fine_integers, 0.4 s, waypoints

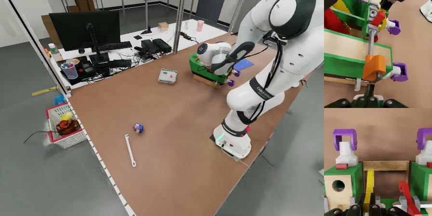R 347 8 191, 6 -1 -100, -23 97 -2, 10. L 321 217 169, -15 -72 -67, -88 -21 42, 0. Camera -50 1170 752, 47 -48 -74, -66 -75 7
34714,786,19091,-3557,30650,-274,1032,32102,21729,16925,19530,-12916,3888,0

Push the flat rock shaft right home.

36858,1427,19031,-3605,30563,-81,0,32092,21723,16928,19537,-12918,3893,28
